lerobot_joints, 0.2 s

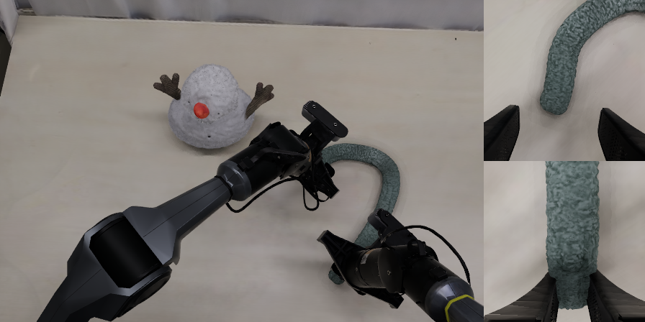R joints 25 92 -32 17 27 47, 215 -172 51, 9 19 -98, -59 -78 -20, 19. L joints -47 137 -112 -1 48 -2, 399 -99 74, 26 -27 -93, -69 -73 2, 60. Camera 85 -4 925, 34 3 -94, 8 -100 0
{"right_j1.pos": 25.2, "right_j2.pos": 91.9, "right_j3.pos": -32.3, "right_j4.pos": 16.8, "right_j5.pos": 27.2, "right_j6.pos": 47.3, "right_grip.pos": 19, "left_j1.pos": -47.1, "left_j2.pos": 136.9, "left_j3.pos": -112.4, "left_j4.pos": -1.2, "left_j5.pos": 48.1, "left_j6.pos": -1.5, "left_grip.pos": 60}

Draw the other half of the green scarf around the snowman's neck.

{"right_j1.pos": 25.3, "right_j2.pos": 89.5, "right_j3.pos": -30.6, "right_j4.pos": 15.5, "right_j5.pos": 25.8, "right_j6.pos": 43.9, "right_grip.pos": 0, "left_j1.pos": -47.1, "left_j2.pos": 136.6, "left_j3.pos": -112.4, "left_j4.pos": -0.6, "left_j5.pos": 49.2, "left_j6.pos": -1.7, "left_grip.pos": 58}
